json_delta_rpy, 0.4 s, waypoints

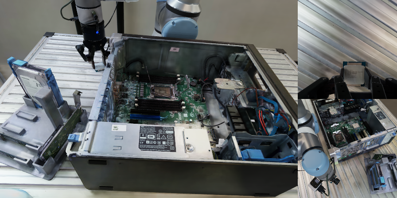R 161 -275 13, 0 0 -100, -51 86 0, 41. Camera 758 -120 448, -69 7 -72, 1 100 8

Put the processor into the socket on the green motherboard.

{"arm": {"position": {"x": -0.9, "y": 0.3, "z": 6.8}, "rotation": {"roll": 0.1, "pitch": 0.0, "yaw": 0.4}, "grip": 0.01}}
